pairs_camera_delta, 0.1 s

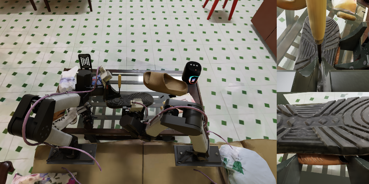R -45 99 918, -17 -65 74, 98 -1 22, 68. L -106 14 862, 92 -6 39, 35 58 -73, 4. Camera 948, 2 -54 -84

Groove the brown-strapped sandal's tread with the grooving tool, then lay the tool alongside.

R: position x=-2 y=+1 z=+0 rotation rx=-0.4 ry=+0.1 rz=-0.7 grip=-41 | L: position x=+2 y=-5 z=-1 rotation rx=-0.3 ry=+0.4 rz=+0.0 grip=-4
